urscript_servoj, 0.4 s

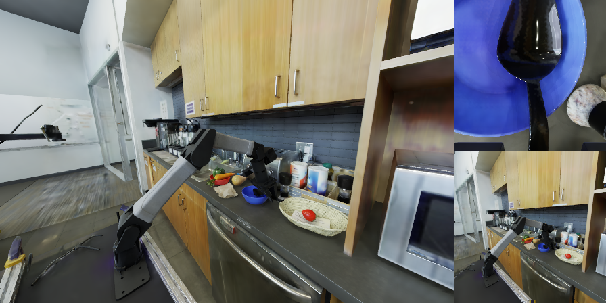R joints -7 139 123 -54 2 -82, 537 -113 56, 33 -7 -94, 91 -26 33, 17. Camera 10 -450 397, 61 77 -19, 78 -63 -3
servoj([-0.1187, 2.4313, 2.1435, -0.9436, 0.0270, -1.4227])
rq_move(196)

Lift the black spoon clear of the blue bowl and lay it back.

servoj([-0.1224, 2.3416, 2.1461, -1.0627, 0.0268, -1.4265])
rq_move(255)
